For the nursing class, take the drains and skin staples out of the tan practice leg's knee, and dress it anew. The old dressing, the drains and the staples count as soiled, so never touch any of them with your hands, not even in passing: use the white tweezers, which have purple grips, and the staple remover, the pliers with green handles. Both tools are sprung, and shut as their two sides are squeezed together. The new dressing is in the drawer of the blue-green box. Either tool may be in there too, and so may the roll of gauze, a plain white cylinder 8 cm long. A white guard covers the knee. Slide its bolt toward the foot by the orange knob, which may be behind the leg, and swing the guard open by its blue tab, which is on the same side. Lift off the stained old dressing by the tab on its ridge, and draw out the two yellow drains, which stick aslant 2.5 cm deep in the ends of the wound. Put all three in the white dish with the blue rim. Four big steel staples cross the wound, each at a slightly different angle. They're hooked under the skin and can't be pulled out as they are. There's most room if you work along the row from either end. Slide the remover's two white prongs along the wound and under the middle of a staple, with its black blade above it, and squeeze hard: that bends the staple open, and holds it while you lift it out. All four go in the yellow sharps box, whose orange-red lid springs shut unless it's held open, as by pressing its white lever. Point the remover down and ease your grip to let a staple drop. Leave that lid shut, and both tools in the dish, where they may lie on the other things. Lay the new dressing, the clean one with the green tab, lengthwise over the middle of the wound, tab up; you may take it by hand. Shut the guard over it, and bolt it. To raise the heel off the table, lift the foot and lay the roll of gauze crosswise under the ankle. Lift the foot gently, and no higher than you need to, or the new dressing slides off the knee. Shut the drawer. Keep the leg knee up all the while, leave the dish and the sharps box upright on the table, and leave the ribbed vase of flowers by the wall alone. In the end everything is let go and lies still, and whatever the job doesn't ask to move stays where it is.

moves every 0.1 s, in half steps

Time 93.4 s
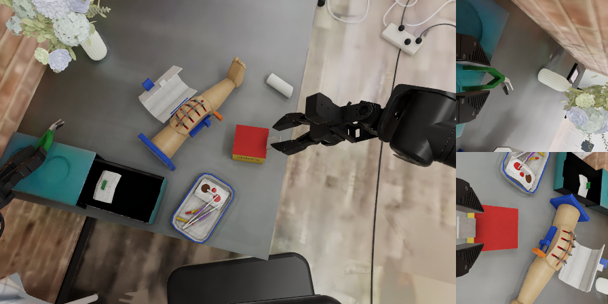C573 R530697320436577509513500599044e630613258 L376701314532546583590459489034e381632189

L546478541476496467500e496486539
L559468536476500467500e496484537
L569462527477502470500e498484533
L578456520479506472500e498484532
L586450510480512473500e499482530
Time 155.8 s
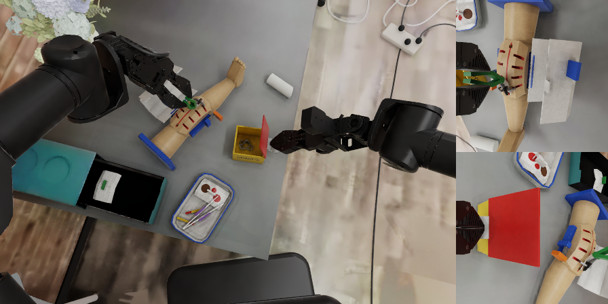C573 R532712320436577509514500599000e628618261 L473682339534594504554477581019e423591258

L509478505
L512470509
L513466511
L513466511
L515466506
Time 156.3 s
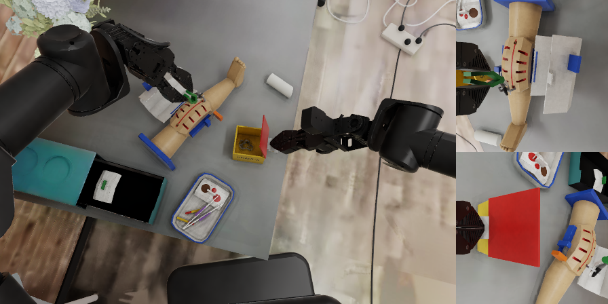C573 R532712320436577509514500599000e628618261 L474676341534594504554477581019e425590257

L515466499
L514470497
L512484496
L510494497
L507498498
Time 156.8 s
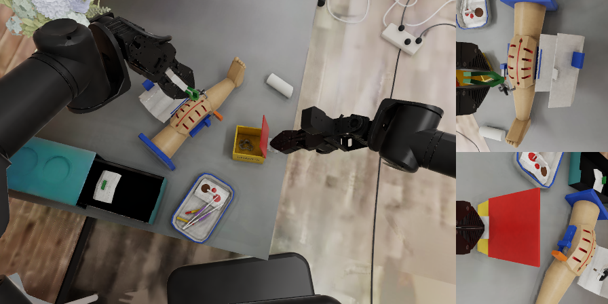C573 R532712320436577509514500599000e628618261 L475672340534594504554477581019e425588257

L506496500
L506496500
L507496498
L506496500
L506496500
L506496500
L506496500
L506496500
L506496500
L506496500
L504498500
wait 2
L504498501499500497490e500502500
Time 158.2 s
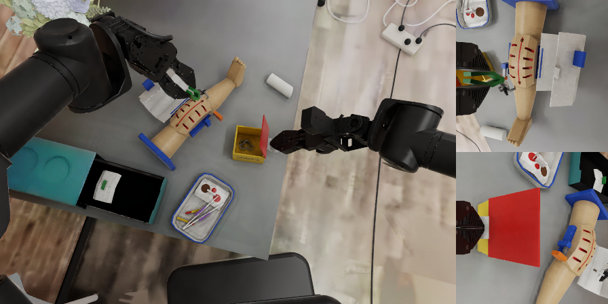C573 R532712320436577509514500599000e628618261 L476672340534594504554477581019e425588257

L510496502498496493490e500502500
L519496505498490489490e500500500
L526496510497484486490e502500501
L532496512494478483490e502500501
L538494513493474478490e504500501
